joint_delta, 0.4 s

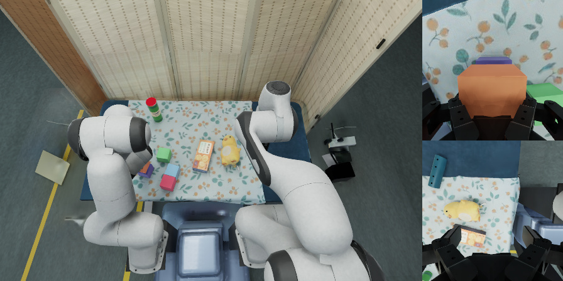R joints -1 -41 1 -153 -1 112 45, 329 -256 505, -1 -3 -100, -100 -1 1, 85. L joints -5 29 8 -148 -49 175 -66, 384 337 141, 0 1 -100, 95 -32 0, 61. Camera -92 -26 1340, 45 -3 -89, -4 -100 1

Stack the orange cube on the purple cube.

L550541450528474532528460
